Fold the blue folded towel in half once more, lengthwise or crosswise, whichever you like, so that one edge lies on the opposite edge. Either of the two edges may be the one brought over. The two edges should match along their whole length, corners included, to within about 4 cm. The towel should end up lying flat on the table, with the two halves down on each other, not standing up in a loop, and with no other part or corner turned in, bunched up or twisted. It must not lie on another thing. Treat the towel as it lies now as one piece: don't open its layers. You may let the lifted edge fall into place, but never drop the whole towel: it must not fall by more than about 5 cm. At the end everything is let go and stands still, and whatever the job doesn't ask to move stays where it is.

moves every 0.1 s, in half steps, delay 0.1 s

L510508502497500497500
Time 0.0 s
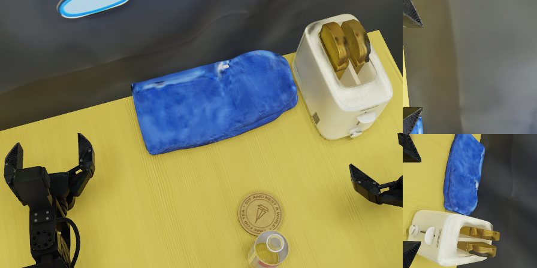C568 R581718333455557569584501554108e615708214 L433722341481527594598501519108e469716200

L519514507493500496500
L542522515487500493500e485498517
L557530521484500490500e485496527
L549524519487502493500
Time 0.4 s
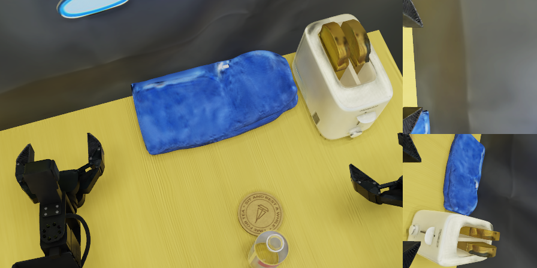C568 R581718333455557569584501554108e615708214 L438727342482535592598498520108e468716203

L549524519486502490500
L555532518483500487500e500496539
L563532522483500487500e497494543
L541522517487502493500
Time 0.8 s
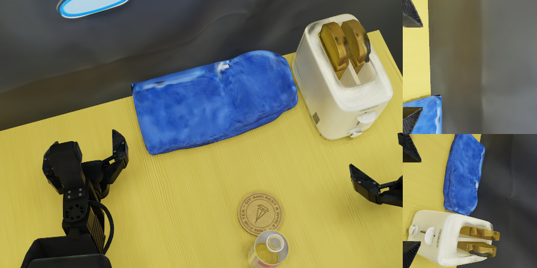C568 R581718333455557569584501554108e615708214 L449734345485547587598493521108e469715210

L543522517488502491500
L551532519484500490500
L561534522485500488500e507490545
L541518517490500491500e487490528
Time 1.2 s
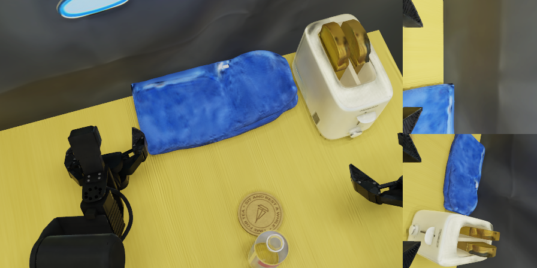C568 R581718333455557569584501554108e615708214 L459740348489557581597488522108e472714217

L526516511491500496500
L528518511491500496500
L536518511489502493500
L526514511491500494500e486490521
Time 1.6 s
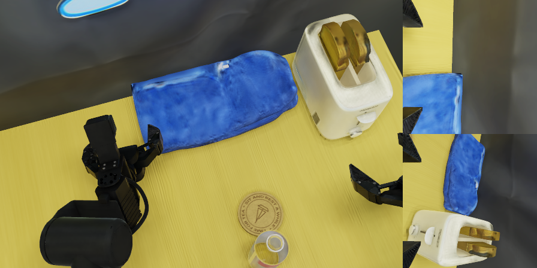C568 R581718333455557569584501554108e615708214 L466745350491564577596486523108e472712223

L520508511495500495500e476492514
L509510506
L507504504498500500500
L508504502496500499500
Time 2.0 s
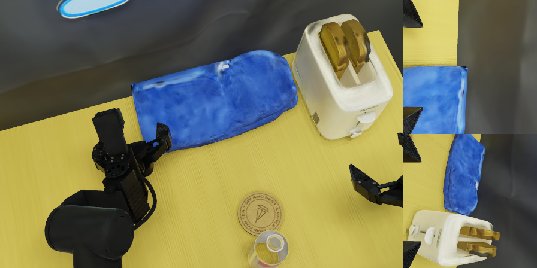C568 R581718333455557569584501554108e615708214 L470747352493567574596484523108e470711226

L513504505497500497500e475492510
L513506505497500497500e468490511
L505510503496500499500
L507504504
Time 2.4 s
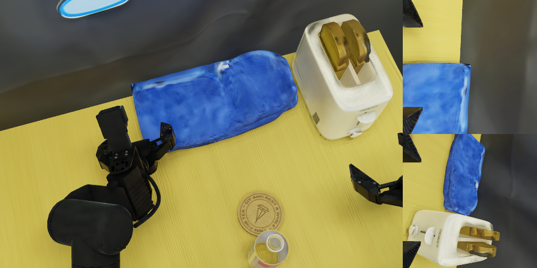C568 R581718333455557569584501554108e615708214 L472749352494569572596483524108e467710227

L503500503
L501498502e484494504
Le484494504
hold
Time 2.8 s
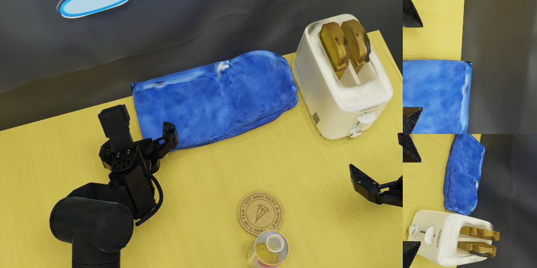C568 R581718333455557569584501554108e615708214 L473749353495569572595482524108e466710228

hold
hold
hold
hold
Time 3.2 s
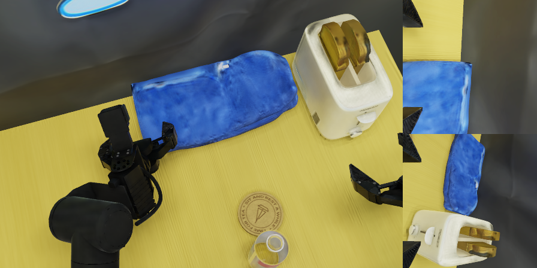C568 R581718333455557569584501554108e615708214 L473749353495569572595482524108e466710228

hold
hold
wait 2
L498504510501500496489
L496510517502500492489
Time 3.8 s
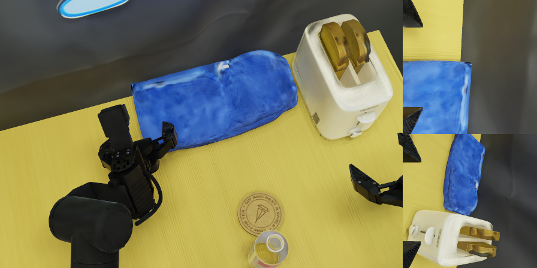C568 R581718333455557569584501554108e615708214 L473749353495569572595482524108e465709228

L489524536504498484460
L484530547505496479465e468478527
L483522533501496486475e464480520
L485522525500498492472
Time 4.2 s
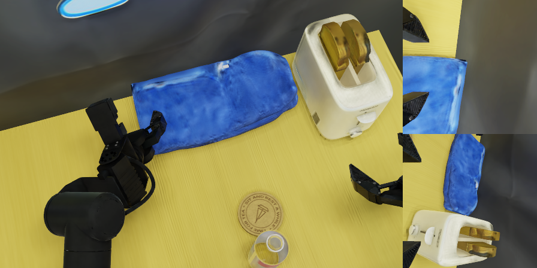C568 R581718333455557569584501554108e615708214 L471753360502567574592470525072e462707231

L498522526502498490479
L496522524502498492485
L500516516501500494494e482486514
L499514512e477486511
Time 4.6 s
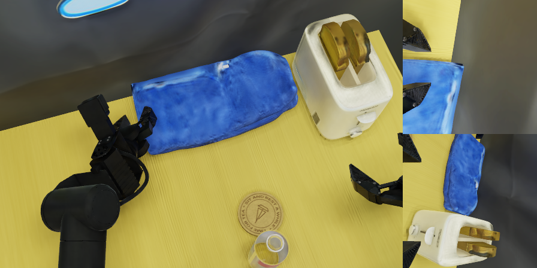C568 R581718333455557569584501554108e615708214 L470757365505566575590463525049e460704235

L496516507
L502516507
L502512507
L505510505
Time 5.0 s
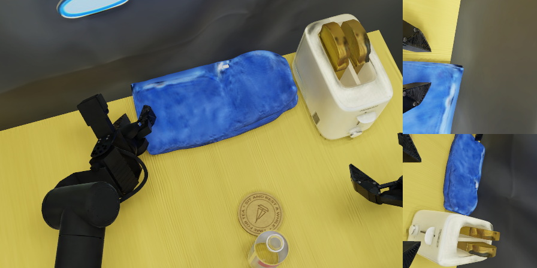C568 R581718333455557569584501554108e615708214 L469760367505566575589463526048e457702237

L505508505e486492505
L505510505e484490506
L498508501500500500460
L500504500500500498460
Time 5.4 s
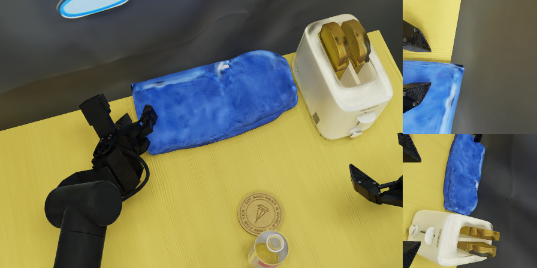C568 R581718333455557569584501554108e615708214 L469762368506565575589463525043e456701238

L498502500500500500462
L497504497500500502480
L499506496498500501491
L499506496498500500491
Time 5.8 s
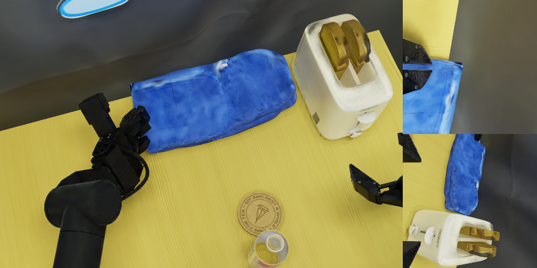C568 R581718333455557569584501554108e615708214 L469761368506565576589462525010e456701238

L501504496500500500491
L501504496
L500504498
L500504498
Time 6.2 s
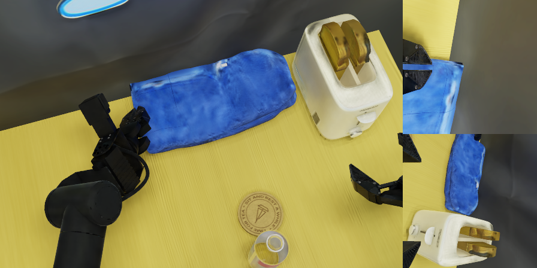C568 R581718333455557569584501554108e615708214 L469762368506565576589462525010e456701238

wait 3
L495494495
L488486489
L471468476500500502491
L457452466
L440434458501500504491
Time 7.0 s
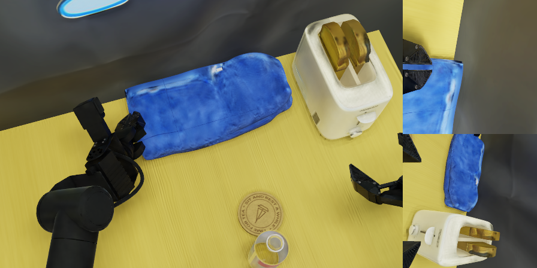C568 R581718333455557569584501554108e615708214 L466759363506566575590464525010e452702234

L433428448500502508491e436488451
L425424444501502511491e433484446
L422426441501502513491
L424428440499502512491
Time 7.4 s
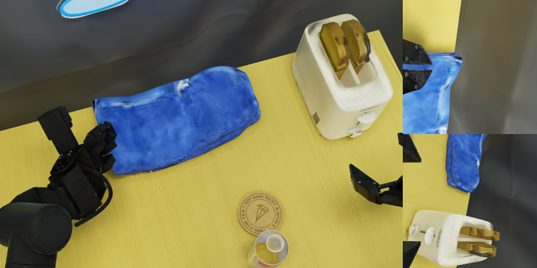C568 R581718333455557569584501554108e615708214 L452747351502568573592470525009e440700223

L424426440499500512491
L431428445501500513491
L439430449501502513491
L471430468498502516491
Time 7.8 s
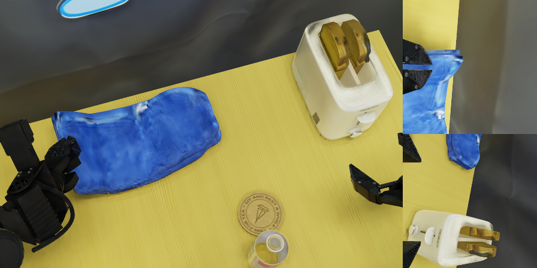C568 R581718333455557569584501554108e615708214 L437735338497570572594479525009e430695215

L499428487499502520491
L540434512499504518491
L560446525499502518491e532512560
L573454531500504516491e539514566
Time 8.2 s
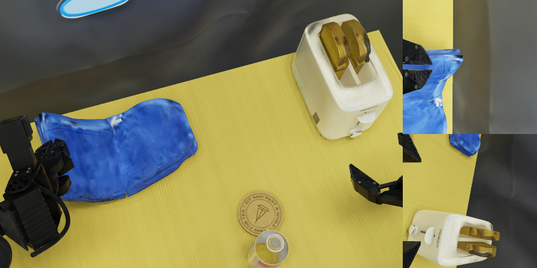C568 R581718333455557569584501554108e615708214 L437724335486572568596494526009e429693217

L574462533500502515491
L572468533500502516491
L577474532499504514491
L575482531499504514491
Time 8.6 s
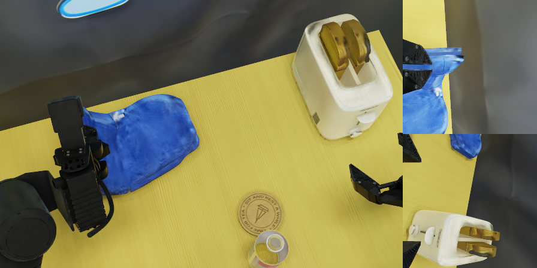C568 R581718333455557569584501554108e615708214 L450720340477571567596507526009e437695229

L575490531499502514491
L577496532498502516491
L550492523500502508491
L548500521500502506491
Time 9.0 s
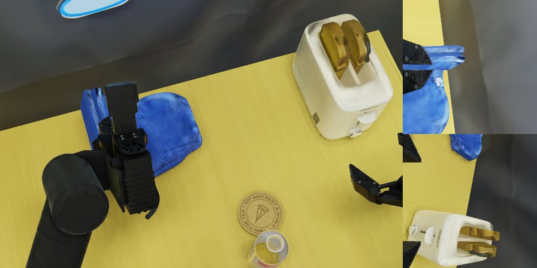C568 R581718333455557569584501554108e615708214 L464720344470570565595518524009e447696239

L552510523499500510491e525490533
L576518527499504510491e533488539
L547506520500502508491
L547514518
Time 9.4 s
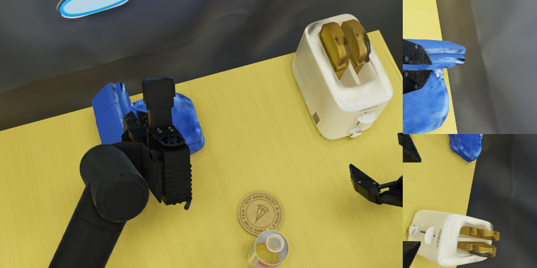C568 R581718333455557569584501554108e615708214 L474723348466569564594525524009e452695244

L550526523501500502491
L561532522499502504491
L548526512e515488520
L535524509e504488516
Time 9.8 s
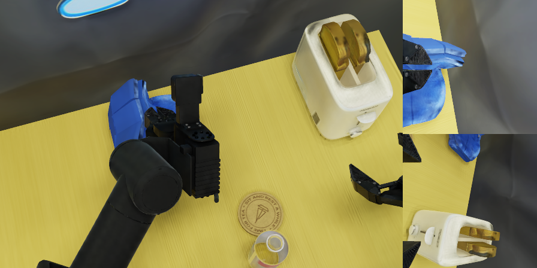C568 R581718333455557569584501554108e615708214 L483728352464568564593527525009e459695248

L520524509
L522514512
L524506512
L520502511
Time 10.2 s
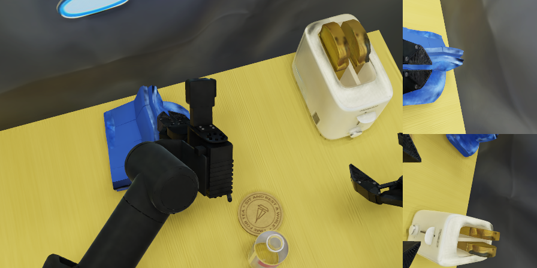C568 R581718333455557569584501554108e615708214 L487734353463569563593528524009e461694250

L514500510e495486513
L510496509e488484514
L506494510
L508498508
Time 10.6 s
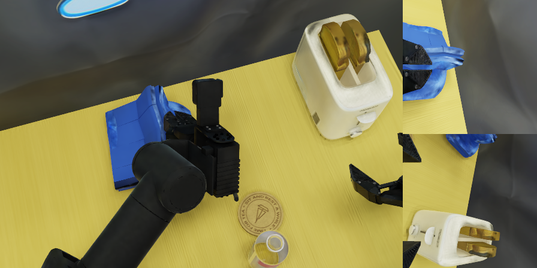C568 R581718333455557569584501554108e615708214 L490735354464569563593527524009e461692251

L513502507
L513500507
L509496506e494488509
L505492505e492488508
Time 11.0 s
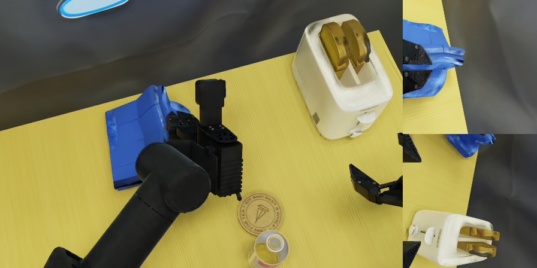C568 R581718333455557569584501554108e615708214 L491737354464569563593527524009e462692252

L499488506
L499490506
L500490506
L501492504
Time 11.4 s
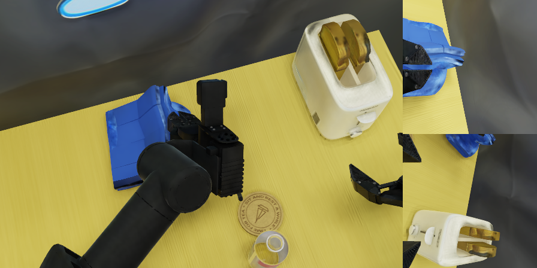C568 R581718333455557569584501554108e615708214 L492737355464568563593528523009e461691252

L501496502
hold
hold
L502498500500500500508
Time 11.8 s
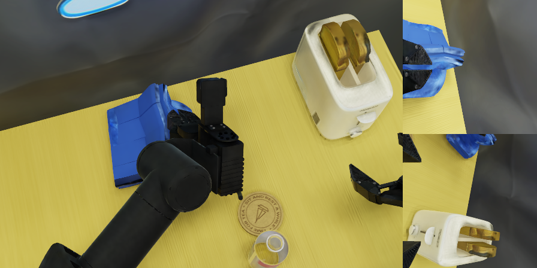C568 R581718333455557569584501554108e615708214 L491736355464568564593527524009e461691253

L504498501
L510496502500500500515
L516496504500500500515
L523480498503500495531e492490506
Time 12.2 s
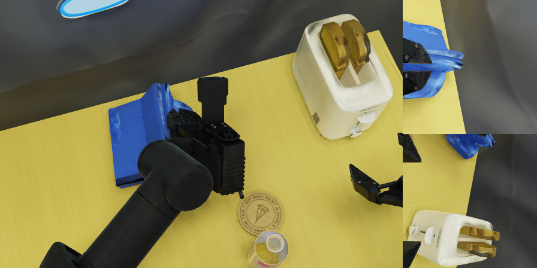C568 R581718333455557569584501554108e615708214 L492735356464568564593527524016e461691253

L525468492505500489524e481492501
L520444478509502480535
L518430463511500472525
L500430451512500468533
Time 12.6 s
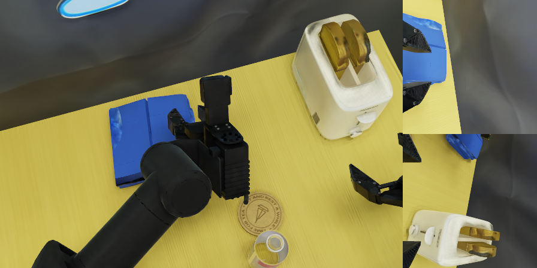C568 R581718333455557569584501554108e615708214 L498726353472568567596516524052e457690251

L490436442510500468523
L476440438510498469530
L478442439512500470520e435506438
L483462454507500479518e446498453
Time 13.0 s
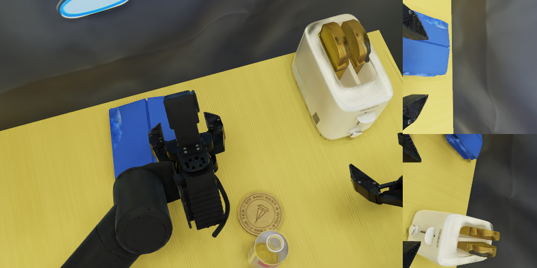C568 R581718333455557569584501554108e615708214 L496713341488567573597491524086e447694241

L486478472505500489510
L497492487501500494505
L495500495
hold
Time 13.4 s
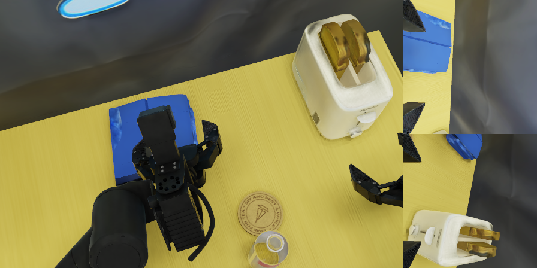C568 R581718333455557569584501554108e615708214 L494708336493566575596483524100e440694235

hold
hold
hold
hold
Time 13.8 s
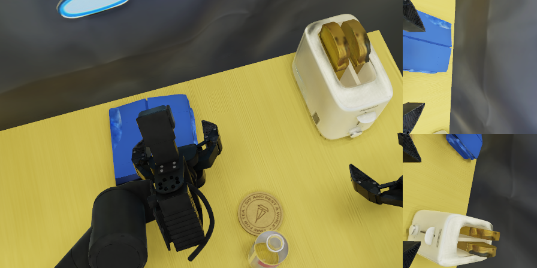C568 R581718333455557569584501554108e615708214 L493708336493566575596483524100e440694235

hold
hold
hold
hold
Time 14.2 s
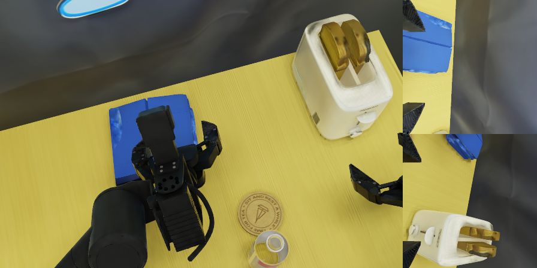C568 R581718333455557569584501554108e615708214 L493708336493566575595483524100e440694235

hold
hold
hold
hold
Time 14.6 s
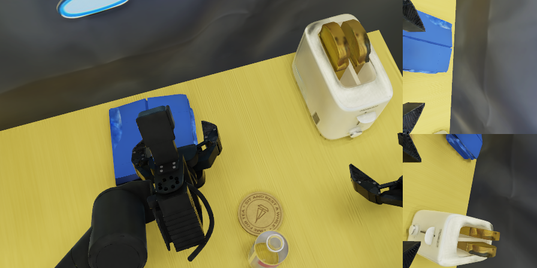C568 R581718333455557569584501554108e615708214 L493708336493566575595483524100e440694235

done
